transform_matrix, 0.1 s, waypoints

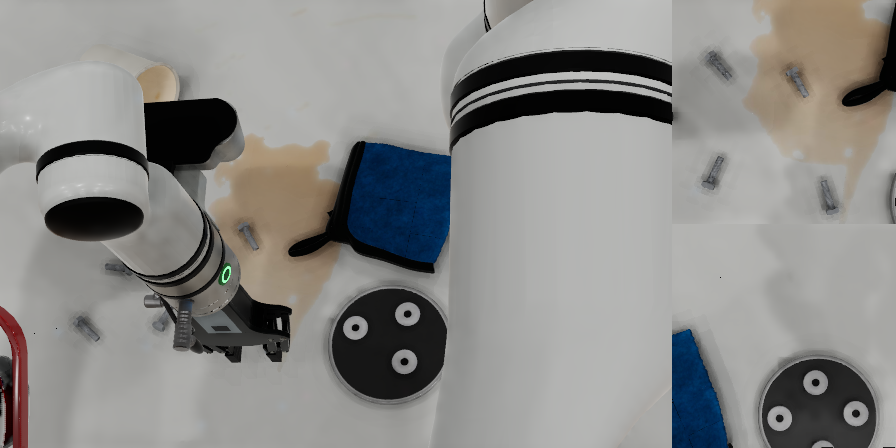R 304 -238 76, 6 0 -100, -58 -81 -4, 34. L 267 -11 62, 3 -5 -100, -2 -100 5, 28. Camera -16 -213 871, 43 15 -89, 3 -99 -15
right matrix: 0.811 -0.581 0.062 0.304 -0.582 -0.813 0.000 -0.238 0.051 -0.036 -0.998 0.076; gripper: 0.034
left matrix: 0.999 -0.022 0.026 0.267 -0.020 -0.999 -0.050 -0.011 0.027 0.049 -0.998 0.062; gripper: 0.028

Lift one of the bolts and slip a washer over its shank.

right matrix: 0.798 -0.603 0.002 0.301 -0.603 -0.798 0.001 -0.237 0.001 -0.002 -1.000 0.070; gripper: 0.033
left matrix: 0.966 0.259 0.003 0.266 0.259 -0.966 0.001 -0.012 0.004 0.000 -1.000 0.063; gripper: 0.027
